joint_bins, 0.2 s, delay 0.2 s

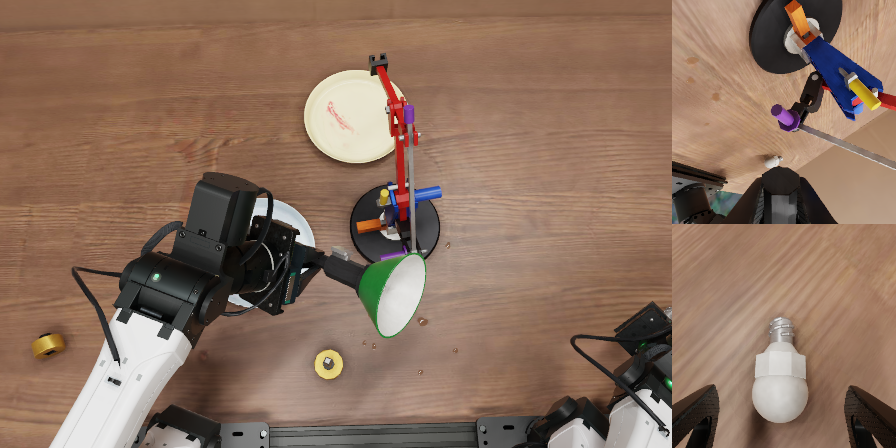R joints -50 48 11 -13 1 1, 148 -432 61, 40 -51 -76, -78 -63 1, 62. L joints -22 65 55 -49 28 -96, 230 73 216, 26 -62 -74, 84 -24 49, 15. Camera 36 40 917, 32 1 -95, -2 -100 -1

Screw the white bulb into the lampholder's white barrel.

127 149 126 150 127 127 167 128 128 128 128 128 128 0
